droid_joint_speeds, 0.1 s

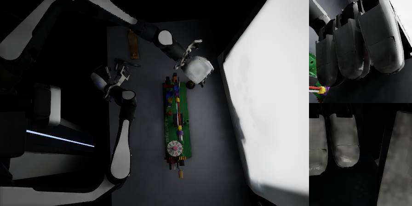R joints -27 -124 89 -110 51 -67, 208 295 81, 24 61 -75, 93 -37 0, 33, tips 33 101 70, 35 42 75, 22 72 5, 35 72 -11, 51 70 -24. L joints 18 -68 86 103 -14 -1, 585 211 145, -3 -2 -100, 65 -76 -1, 38, tips 36 -103 73, 37 -39 75, 19 -71 12, 34 -70 -2, 41 -78 -26. Camera 358 -130 866, 3 29 -96, 99 -11 0

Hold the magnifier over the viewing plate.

[0.05, -0.53, 0.65, 0.02, 0.06, 0.01, 0.69, 0.000, 0.000, 0.000, 0.000, 0.000, 0.000, 0.000, 0.000, 0.000, 0.000, 0.000, 0.000, 0.000, 0.000, 0.000, 0.00, 0.00, 0.00, 0.00, 0.00, 0.00, 0.53, 0.000, 0.000, 0.000, 0.000, 0.000, 0.000, 0.000, 0.000, 0.000, 0.000, 0.000, 0.000, 0.000, 0.000, 0.000]
